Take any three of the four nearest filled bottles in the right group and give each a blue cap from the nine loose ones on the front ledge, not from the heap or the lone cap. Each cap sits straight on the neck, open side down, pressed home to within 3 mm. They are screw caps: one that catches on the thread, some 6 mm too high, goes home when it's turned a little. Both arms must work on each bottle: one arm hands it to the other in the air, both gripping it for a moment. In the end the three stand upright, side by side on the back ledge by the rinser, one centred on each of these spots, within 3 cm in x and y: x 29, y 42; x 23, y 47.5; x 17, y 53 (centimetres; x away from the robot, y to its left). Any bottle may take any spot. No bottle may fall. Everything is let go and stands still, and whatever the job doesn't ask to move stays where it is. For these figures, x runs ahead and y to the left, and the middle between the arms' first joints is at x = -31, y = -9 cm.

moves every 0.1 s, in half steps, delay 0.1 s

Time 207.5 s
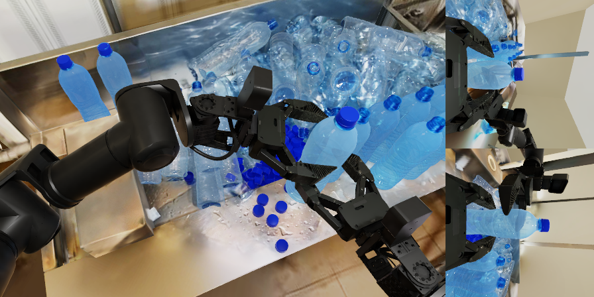C560 R542631327462510592593500538072e604606191 L553618321598520493493500400095e415623291

R509502502 L501500498499500496460
R511506502 L501496498500500498460
R511508502 L501496498500500498460
R511508502 L501494498500502498460
R509508502 L502494500501500498460
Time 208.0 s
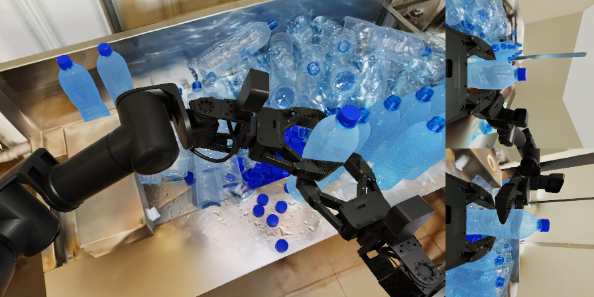C560 R543630327463510592593500538072e604605191 L553619321598518493493499400072e415625290

R509508502 L502494500502500500460
R509508502 L502496500502500500460
R509508502 L502496500
R509508502 L502494500
R507506503 L502494500
R507506503 L502494500
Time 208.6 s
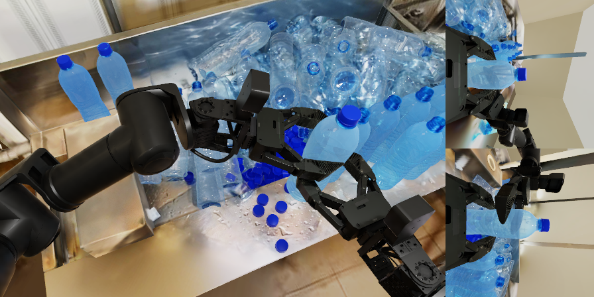C560 R543630327462510592593500538072e604605191 L553619321598519493493500400072e415624290

R506504501 L502494500
R506504501 L502494500
R506504501 L502494500
R506504501 L502494500
R506504501 L502494500
R504504501 L500494500
R504504501 L500494500
R504510501 L500490500
R504514501 L500484500
R504518501 L500480500
R504524499 L500478498
R504526499498500499523 L501476498
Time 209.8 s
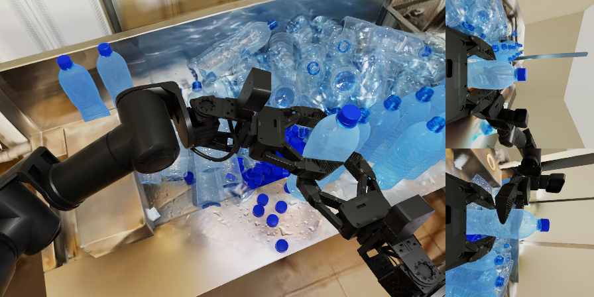C560 R543630328463509592593500538072e604606191 L554619321598520493493500400072e415624291

R505530497496500499523 L501472496
R509534486496500499521 L501470496
R506534472496500499511 L500470502
R504536466494498499500 L500472502
R499532469494498499500 L502474500
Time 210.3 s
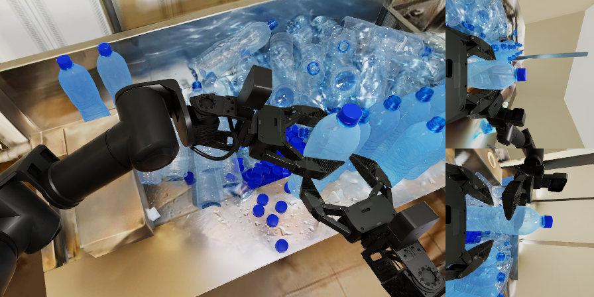C560 R546631326464508593593499536095e604605189 L553618321598520493493499400072e415624291

R499532469494498499500 L502474500
R501534467 L502476500
R502536465 L502476500
R500534465 L502476500
R498532472 L490476502
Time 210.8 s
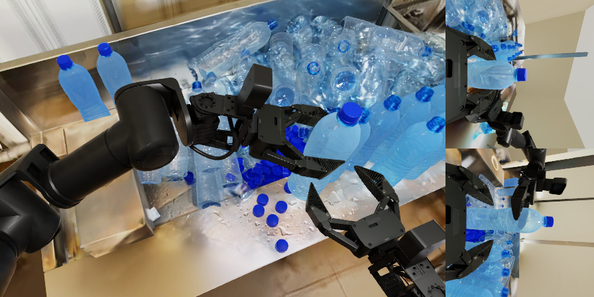C560 R548633320464508593593499536095e605603185 L553617321598520493493499400072e415623291

R495530479 L479478507501498496490
R493528481 L470486511501496496490
R493526481 L470492511500494498490
R494526483 L471490509
R494526483 L472490511501496498490
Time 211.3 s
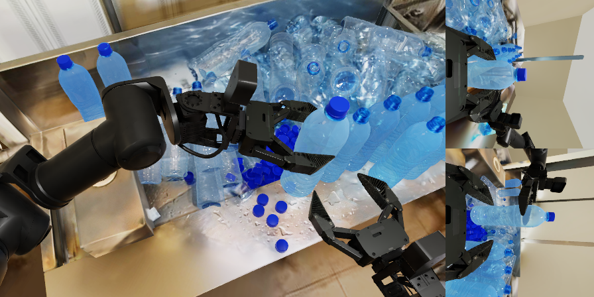C560 R549635317464509593593499536095e605601182 L548615323598519495495499400072e410623290

R494526483 L470492511
R492526483 L475492508501496498490
R493528479 L475490506501494498490e482508486
R495528477 L473490506500494498490e480508484
R498530474 L469492509500492498490
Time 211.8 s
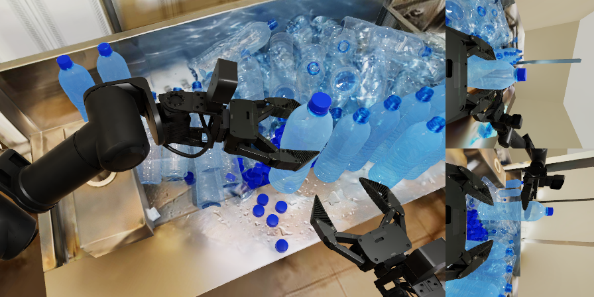C560 R550635315464508593593499536095e605601181 L542615325598519499499500400072e405623288

R496528474 L470494511501492498490
R496530474 L471494507501494498490
R496530474 L471492507500494498490
R498528474 L469490507501492498490
R496528476 L473492508501494498490
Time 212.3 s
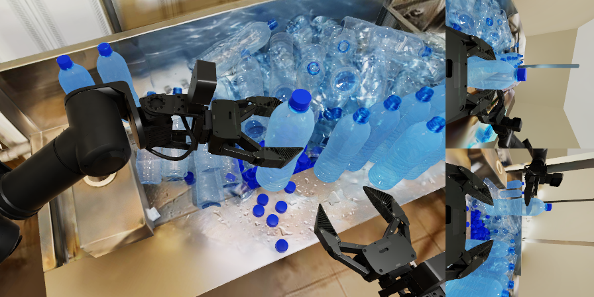C560 R552637311464508593593499536095e605599178 L534615327598519505506499400072e399623285

R494530483 L473494506501494498490
R491532488 L473492506501494498490
R491532490 L471490509501492498490
R489530490 L471490509501492498490
R490532492 L469490507501492498490
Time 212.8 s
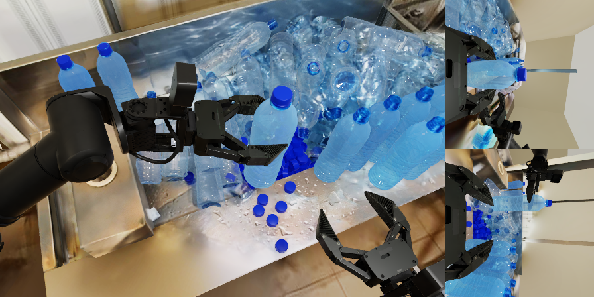C560 R552639310464509593593499536095e605599178 L527615329598519512512500401072e393623281

R490532492 L469492507500494498490
R489532490 L471492509500494500490e481502482
R489530490 L475492508502494500490e486504483
R489530490 L475492506501492498490
R489530490 L471494507501492498490
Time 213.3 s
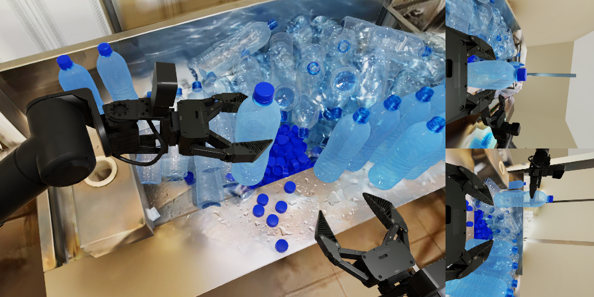C560 R552641310464509593593499536095e605600178 L520615331597519517518499402072e388622278

R488532491 L469494509501494498490
R488532491 L471492509501494498490
R489532490 L471492507502492500490
R489530490 L471492507502492500490
R489532490 L471492507501492498490
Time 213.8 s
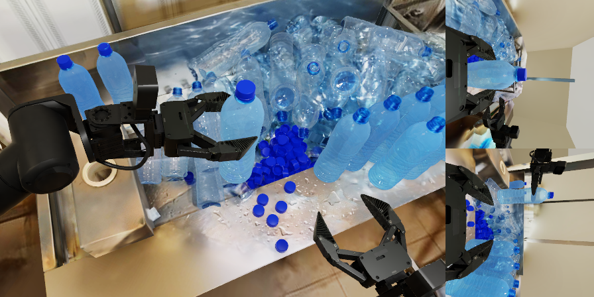C560 R552643310464509593593499536095e604601178 L513615333595519524524500403072e382620273

R489530490 L473494508501494498490
R489530490 L473494506502494500490
R489530490 L473492506502494500490
R489532490 L471492507501494498490
R489532490 L471494509501492498490
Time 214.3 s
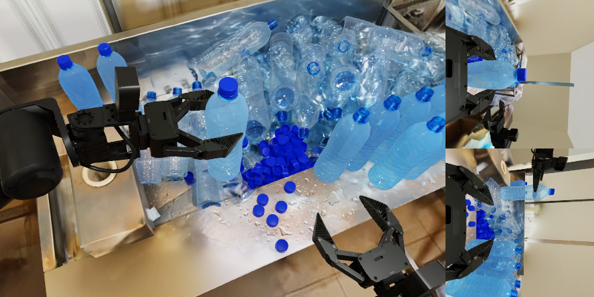C560 R553645310464509593593499536095e604603179 L506615335594519529530500404072e377618269

R487532489 L469494509500492500490
R487532489 L471492507500494500490
R489532490 L469492509502492500490e488504476
R489530490 L475494508501492498490e493508477
R489530490 L475494506501494498490
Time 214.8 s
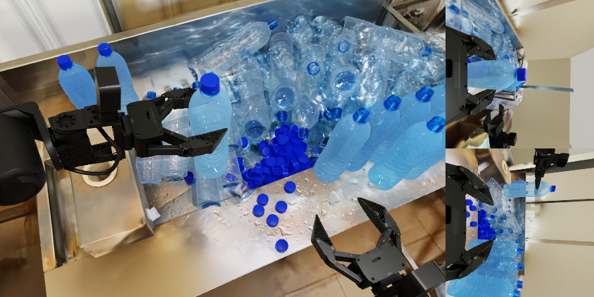C560 R553647310464509593593499536095e604604179 L499615338592519535536500407072e373617264

R488530491 L473494506502494500490
R488530491 L471492507502494500490
R487530489 L471492507502492500490
R489532488 L471494507501492498490
R489532488 L473494506501494498490
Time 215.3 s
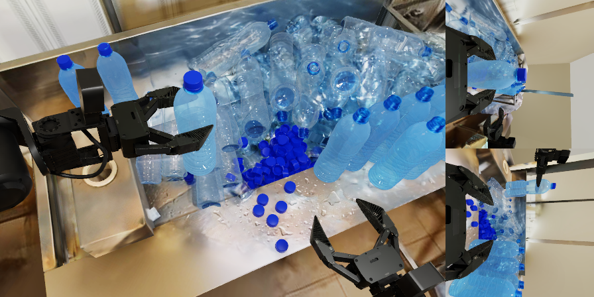C560 R552649310464509593593499536095e603605180 L492615340589519541542500409072e370617259

R489532490 L473494506502494500490
R488530491 L475492506502494500490
R487530489 L475494508502494500490
R487530489 L473496508500492500490
R489532488 L471494507501492498490
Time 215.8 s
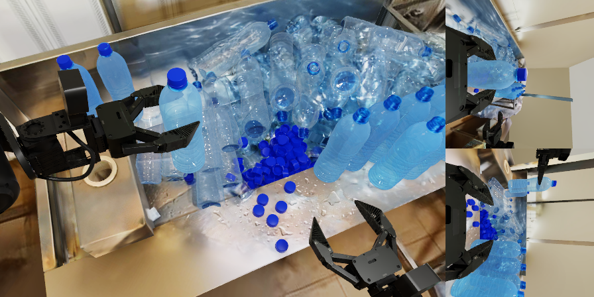C560 R552651310464509593593499536095e603607180 L485615342587519546547500412072e368617254

R487532489 L471494507501494498490e500514475
R487532489 L471494507502494500490
R488532491 L471492507502492500490
R489530490 L471492507502492500490
R487530489 L475496508500494500490
